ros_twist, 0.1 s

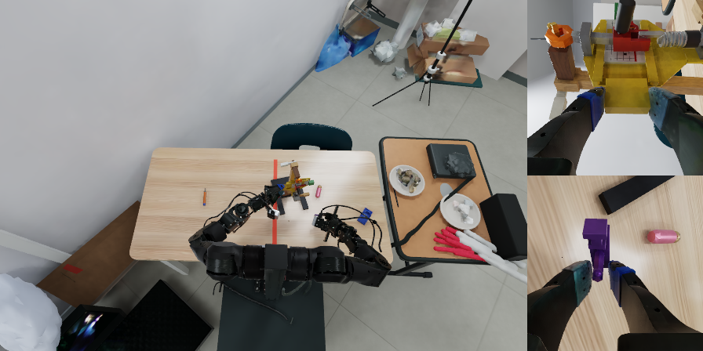R 286 -214 69, 59 38 -71, 81 -26 53, 13. L 351 -30 225, 57 -82 0, -3 -2 -100, 34. Camera -160 24 1328, 46 2 -89, 4 -100 0

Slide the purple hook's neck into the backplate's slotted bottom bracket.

right_twist: {linear: {x: 0.024, y: 0.134, z: 0.015}, angular: {x: 0.99, y: -0.10, z: -0.95}}
right_gripper: {position: 0.000}
left_twist: {linear: {x: 0.000, y: 0.000, z: 0.000}, angular: {x: 0.00, y: 0.00, z: 0.00}}
left_gripper: {position: 0.000}
